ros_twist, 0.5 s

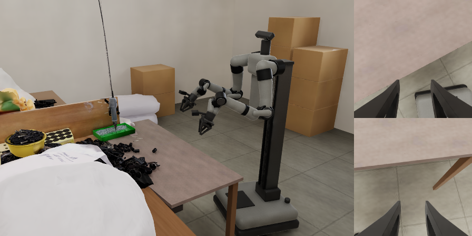R 520 -195 127, 69 12 -71, 18 -98 0, 29. L 519 196 117, 45 -8 -89, -17 -99 0, 37. Base. Camera 1088 1797 822, -24 -91 -34, -97 26 0

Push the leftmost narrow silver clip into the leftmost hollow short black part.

right_twist: {linear: {x: 0.000, y: 0.000, z: 0.000}, angular: {x: 0.00, y: 0.00, z: 0.00}}
right_gripper: {position: 0.029}
left_twist: {linear: {x: 0.000, y: 0.000, z: 0.000}, angular: {x: 0.00, y: 0.00, z: 0.00}}
left_gripper: {position: 0.037}
cmd_vel: {linear: {x: 0.045, y: 0.017}, angular: {z: -0.040}}
